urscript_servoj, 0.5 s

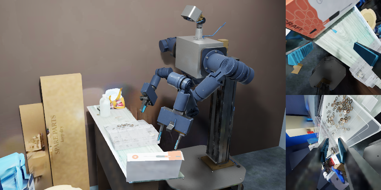R joints 81 -120 49 111 -19 -70 -102, 349 -55 112, 59 53 -61, -49 -36 -79, 21. L joints -117 -120 84 -127 39 128 -13, 390 426 132, 30 -1 -95, 62 -75 20, 92. Camera 952 1616 860, -32 -88 -34, -94 34 0
servoj([1.4216, -2.1000, 0.8479, 1.9305, -0.3271, -1.2206, -1.7859]) # right
rq_move(198) # right
servoj([-2.0487, -2.0894, 1.4661, -2.2185, 0.6803, 2.2355, -0.2344]) # left
rq_move(1) # left

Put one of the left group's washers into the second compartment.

servoj([1.8489, -2.0983, 0.8336, 1.7153, -0.0550, -1.6426, -1.3579]) # right
rq_move(197) # right
servoj([-2.0422, -2.0954, 1.4716, -2.2222, 0.6847, 2.2334, -0.2353]) # left
